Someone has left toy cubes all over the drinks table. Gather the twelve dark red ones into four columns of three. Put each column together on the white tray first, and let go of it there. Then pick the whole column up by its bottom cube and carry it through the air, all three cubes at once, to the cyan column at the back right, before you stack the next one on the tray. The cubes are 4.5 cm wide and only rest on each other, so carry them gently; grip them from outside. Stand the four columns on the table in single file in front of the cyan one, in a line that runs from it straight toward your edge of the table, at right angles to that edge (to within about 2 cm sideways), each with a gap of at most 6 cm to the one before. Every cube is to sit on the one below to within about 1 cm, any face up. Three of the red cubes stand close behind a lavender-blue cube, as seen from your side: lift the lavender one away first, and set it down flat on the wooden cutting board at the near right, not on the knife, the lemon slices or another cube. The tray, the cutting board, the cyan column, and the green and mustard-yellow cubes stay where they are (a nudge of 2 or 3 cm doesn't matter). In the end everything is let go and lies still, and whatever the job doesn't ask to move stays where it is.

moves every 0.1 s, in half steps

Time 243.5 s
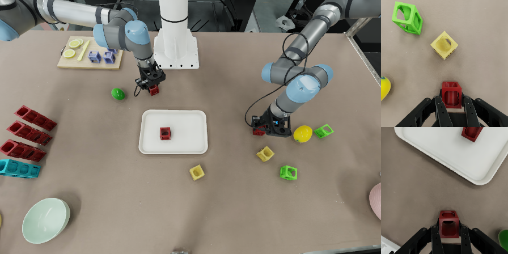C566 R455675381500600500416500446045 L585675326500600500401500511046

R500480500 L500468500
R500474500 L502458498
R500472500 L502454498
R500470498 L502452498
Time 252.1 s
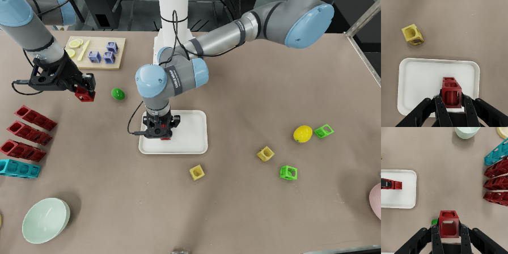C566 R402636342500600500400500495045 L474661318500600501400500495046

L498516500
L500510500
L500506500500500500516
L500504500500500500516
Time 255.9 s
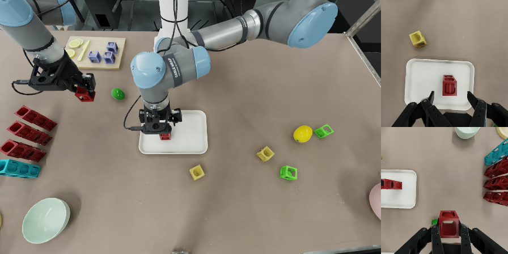C566 R402636342500600500400500495045 L475651318500600501400500495088

L630506481
L710504477498502498500
L784496482
L738492490
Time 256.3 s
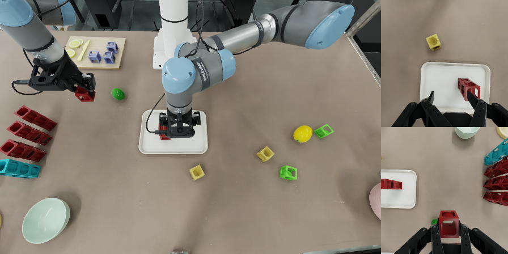C566 R402636342500600500400500495045 L496652315501600501400501495088

L777478504
L703478509
L743462525
L772446545
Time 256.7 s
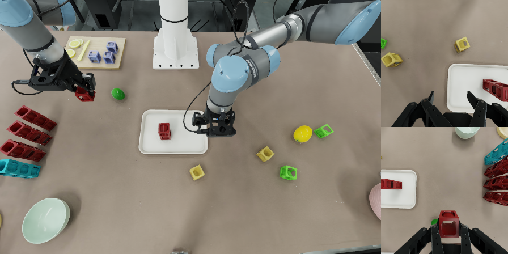C566 R402636342500600500400500495045 L526649316501600501400501495088

L724452542
L738438560
L724430572
L707426578500500502500
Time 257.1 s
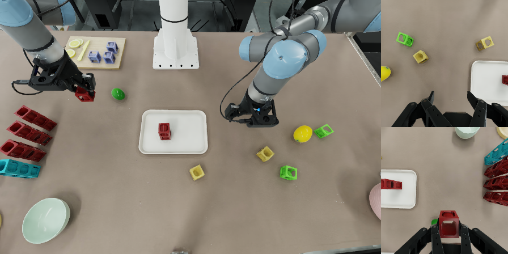C566 R402636342500600500400500495045 L555643323501600501400501495088

L665436570
L612454551
L566472532
L534484517
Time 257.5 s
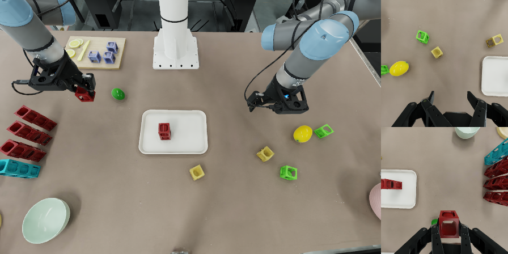C566 R402636342500600500400500495045 L571636329500600500400500495088

L515492508
L506496503
hold
L494502497
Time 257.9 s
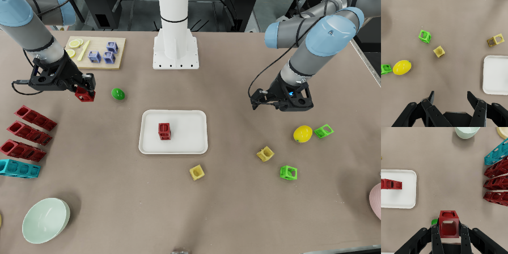C566 R402636342500600500400500495045 L573635331500600500400500495088

L492504497
L492504497
L492504497
L494504497
hold
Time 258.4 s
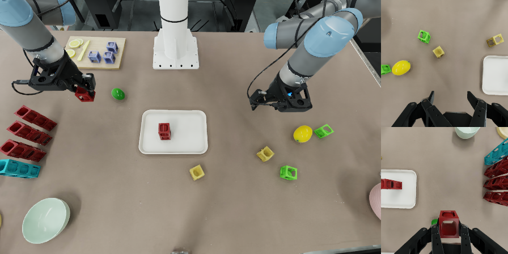C566 R402636342500600500400500495045 L572636330500600500400500495088

hold
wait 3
R513506492
R551522471
R610542442
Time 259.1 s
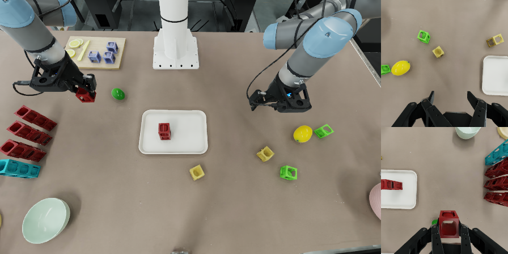C566 R404636341500600500400500495045 L572636330500600500400500495088

R679558414
R746564396
R709550416
R747540418
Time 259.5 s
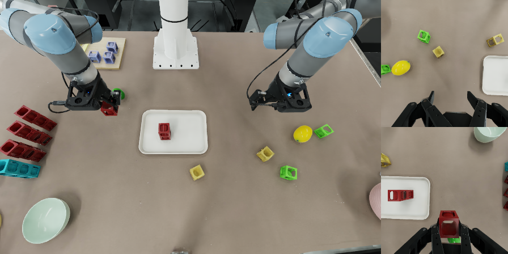C566 R427643330500600500400500495045 L572636330500600500400500495088

R768524429
R718516448
R729502456
R713492468
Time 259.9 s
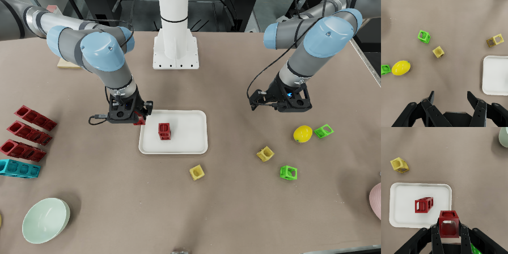C566 R455646323500600500400500495045 L572636330500600500400500495088

R682488477
R632490486
R582492494
R545496499
